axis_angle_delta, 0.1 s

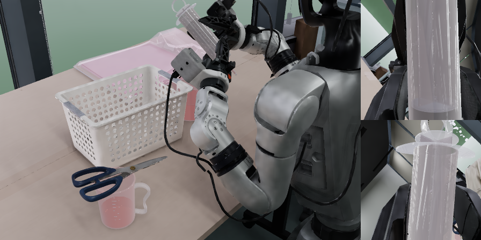R 303 23 298, 24 90 36, 63 13 -76, 38. L 261 9 261, 59 -73 35, -62 -13 77, 37. Camera -294 655 602, 61 -60 -52, -70 -72 0

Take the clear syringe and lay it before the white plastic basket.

right position: 0.1 -0.2 0.1; rotation: 0.46 -0.01 -0.89 0.6; gripper: 0.0
left position: 0.1 0.2 0.1; rotation: -0.47 -0.44 0.77 0.7; gripper: 0.0
